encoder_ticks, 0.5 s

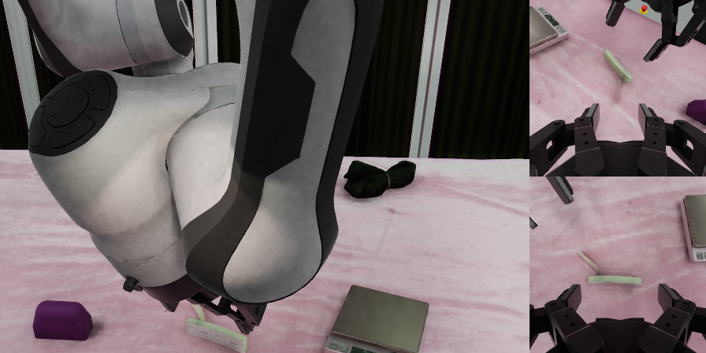R joints 60 14 -14 -143 -68 156 82, 357 66 62, 46 -15 -88, -29 -96 1, 85. L joints -11 36 6 -103 -22 100 106, 482 120 79, -60 -25 -76, -53 84 14, 45. Camera -133 -56 485, 88 11 -46, 13 -99 0
2731,2211,1885,416,1272,3825,2980,85,1919,2455,2114,880,1799,3186,3252,45

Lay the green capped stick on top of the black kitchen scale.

2746,2219,1892,426,1275,3801,3015,85,1919,2455,2114,880,1799,3186,3252,45
